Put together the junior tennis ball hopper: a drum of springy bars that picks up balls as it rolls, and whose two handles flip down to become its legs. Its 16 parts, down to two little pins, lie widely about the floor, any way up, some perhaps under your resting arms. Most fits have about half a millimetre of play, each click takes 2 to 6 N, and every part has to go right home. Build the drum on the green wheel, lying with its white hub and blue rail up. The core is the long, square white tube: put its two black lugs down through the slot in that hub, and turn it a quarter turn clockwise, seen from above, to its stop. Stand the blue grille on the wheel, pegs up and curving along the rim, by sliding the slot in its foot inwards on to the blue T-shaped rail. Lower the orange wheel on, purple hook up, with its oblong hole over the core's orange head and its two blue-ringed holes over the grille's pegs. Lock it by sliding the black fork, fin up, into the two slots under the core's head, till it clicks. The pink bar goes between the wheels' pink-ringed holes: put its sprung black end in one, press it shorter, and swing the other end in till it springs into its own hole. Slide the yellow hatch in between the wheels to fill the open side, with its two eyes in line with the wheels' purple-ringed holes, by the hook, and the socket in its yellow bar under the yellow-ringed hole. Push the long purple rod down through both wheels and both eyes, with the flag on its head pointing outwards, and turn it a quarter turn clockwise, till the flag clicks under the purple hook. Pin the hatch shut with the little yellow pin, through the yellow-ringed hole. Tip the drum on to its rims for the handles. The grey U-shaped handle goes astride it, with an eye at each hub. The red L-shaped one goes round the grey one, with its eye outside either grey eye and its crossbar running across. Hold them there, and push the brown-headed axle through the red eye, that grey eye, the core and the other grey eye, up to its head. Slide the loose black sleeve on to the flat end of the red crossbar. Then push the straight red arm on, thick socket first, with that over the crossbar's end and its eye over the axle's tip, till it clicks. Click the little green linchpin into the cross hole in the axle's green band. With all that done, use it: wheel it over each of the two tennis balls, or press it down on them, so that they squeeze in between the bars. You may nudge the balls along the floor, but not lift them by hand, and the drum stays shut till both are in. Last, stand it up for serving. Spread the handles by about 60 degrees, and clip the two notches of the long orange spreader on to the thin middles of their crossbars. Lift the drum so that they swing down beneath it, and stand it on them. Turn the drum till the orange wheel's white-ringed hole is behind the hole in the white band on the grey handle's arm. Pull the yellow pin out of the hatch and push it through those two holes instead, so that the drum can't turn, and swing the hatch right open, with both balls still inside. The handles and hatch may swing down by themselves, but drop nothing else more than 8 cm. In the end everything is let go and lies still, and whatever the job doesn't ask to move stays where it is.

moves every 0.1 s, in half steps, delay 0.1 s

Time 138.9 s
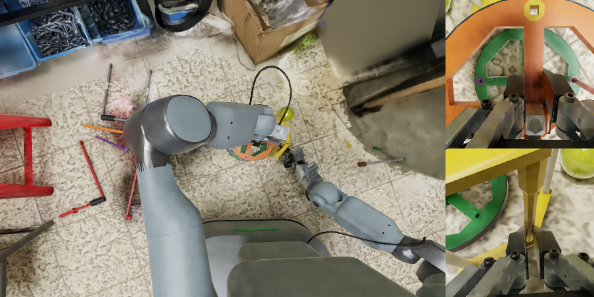C584 R587767269471569566591499541008e664658175 L561746272524597491472498404016e484605264

R486504499 L502498496500510500490e486514495
R488504497 L502496500502508500490e478520494
R494502498 L504498498
L506498496
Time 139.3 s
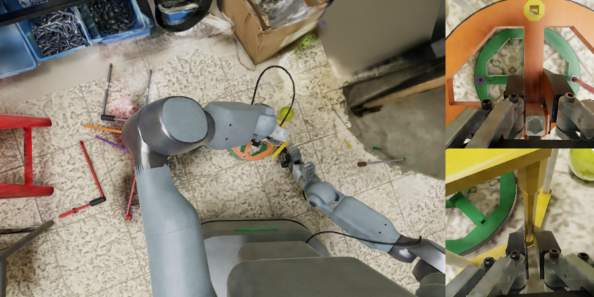C584 R585767269471569566591500541008e663659175 L561745271523597490466498406016e483607263

L504498498
L504498498
L504498498
hold
hold
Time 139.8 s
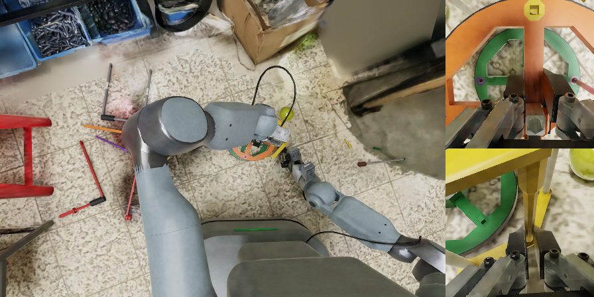C584 R585767269471570566591499541008e663659175 L562745271523597490465498406016e483607263

hold
R496500498
R490498497500500496493
R490498497
R490496499
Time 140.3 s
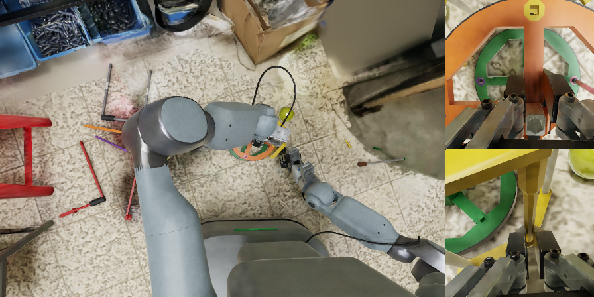C584 R584767269472570566591497541008e662659175 L562745271523597490466498406016e483607263

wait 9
R500498500
hold
hold
hold
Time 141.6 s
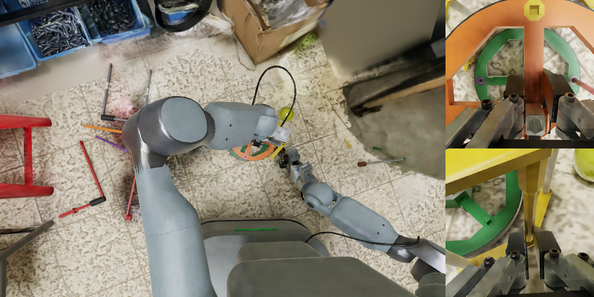C584 R583767269472570566591498542008e662660175 L562745271523597490466498406016e483607263

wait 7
R500502500500502502493 L500502500498500498490
R498504500 L500504500
R498508498 L500504504
R496508496500502504493 L500502502e484516495
R496506496 Le484514495
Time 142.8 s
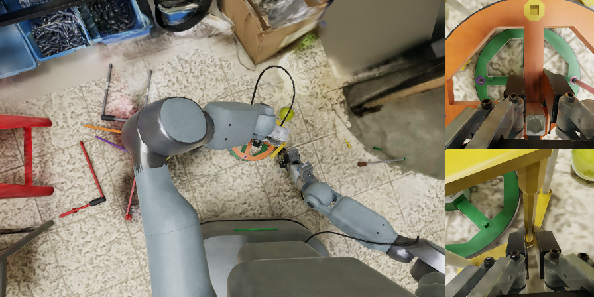C584 R584767269472570566591498541008e662660175 L561746271523597489465498406016e482608263

R498504498
hold
hold
hold
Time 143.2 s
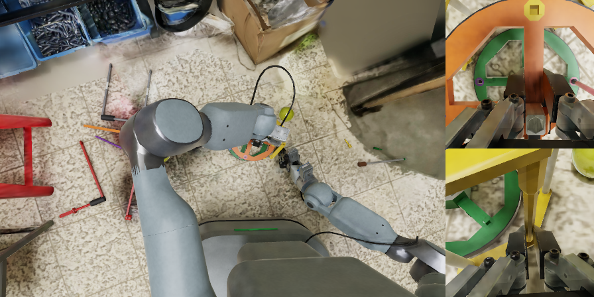C584 R583768269472569566592499540008e661660175 L562746271524597489465498406016e481609263

hold
hold
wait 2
R500500500500498498493 L500500500502500500490
hold
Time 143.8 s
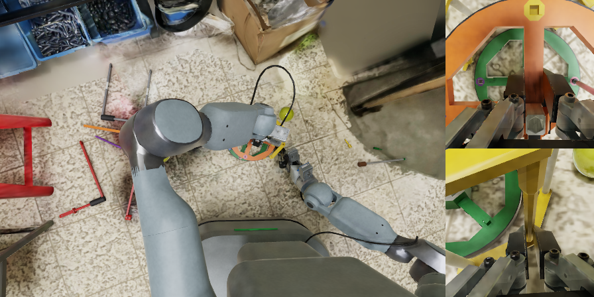C584 R583768269472569566592499540008e661660175 L562746271524597490465498406016e481609263

hold
Le492506497
Le492506497
hold
